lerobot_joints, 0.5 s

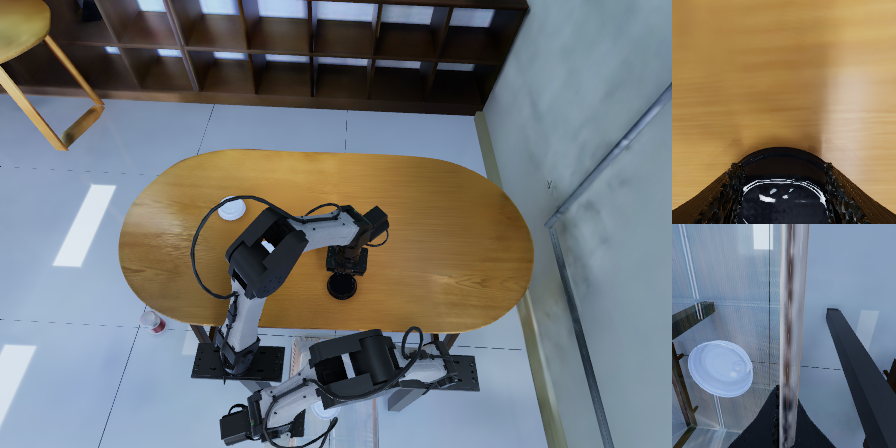R joints 108 130 75 -41 -2 -73, -117 107 -71, 0 -10 -100, -1 100 -10, 3. L joints -46 112 73 -51 -4 -42, 247 -12 27, 5 5 -100, -8 -100 -5, 49. Camera -195 15 956, 54 0 -84, 4 -100 2
{"right_j1.pos": 108.1, "right_j2.pos": 129.6, "right_j3.pos": 75.4, "right_j4.pos": -40.8, "right_j5.pos": -1.8, "right_j6.pos": -73.0, "right_grip.pos": 3, "left_j1.pos": -46.5, "left_j2.pos": 111.6, "left_j3.pos": 72.9, "left_j4.pos": -51.0, "left_j5.pos": -3.9, "left_j6.pos": -42.2, "left_grip.pos": 52}

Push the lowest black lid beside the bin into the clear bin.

{"right_j1.pos": 108.1, "right_j2.pos": 129.6, "right_j3.pos": 75.4, "right_j4.pos": -40.8, "right_j5.pos": -1.8, "right_j6.pos": -72.9, "right_grip.pos": 0, "left_j1.pos": -57.6, "left_j2.pos": 100.5, "left_j3.pos": 58.6, "left_j4.pos": -46.6, "left_j5.pos": -0.5, "left_j6.pos": -55.1, "left_grip.pos": 51}
